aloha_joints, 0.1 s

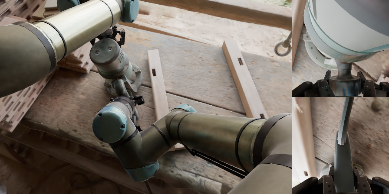R joints 134 -62 116 -179 -111 12, 442 173 96, 63 12 -77, -39 91 -17, 35. L joints 77 -56 79 -104 -94 -36, 659 276 103, -18 -3 -98, -40 91 4, 52. Camera 71 -1 768, 50 14 -85, 14 -99 -8
[1.346, -0.986, 1.383, -1.811, -1.645, -0.623, 0.60, 2.337, -1.090, 2.026, -3.119, -1.938, 0.202, 0.40]

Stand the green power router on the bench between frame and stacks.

[1.346, -0.990, 1.382, -1.815, -1.648, -0.624, 0.14, 2.336, -1.090, 2.026, -3.120, -1.937, 0.201, 0.00]
